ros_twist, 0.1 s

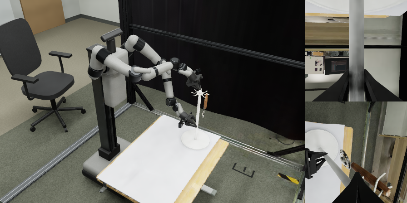R 562 208 412, 51 23 -83, 83 9 54, 0. L 585 159 140, 90 6 -43, -7 100 0, 19. Camera 1169 -1289 1393, -45 69 -56, 83 55 0

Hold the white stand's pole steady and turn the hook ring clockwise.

right_twist: {linear: {x: 0.006, y: -0.001, z: 0.036}, angular: {x: 0.00, y: 0.00, z: 0.00}}
right_gripper: {position: 0.000}
left_twist: {linear: {x: 0.000, y: 0.000, z: 0.000}, angular: {x: 0.00, y: 0.00, z: 0.00}}
left_gripper: {position: 0.000}
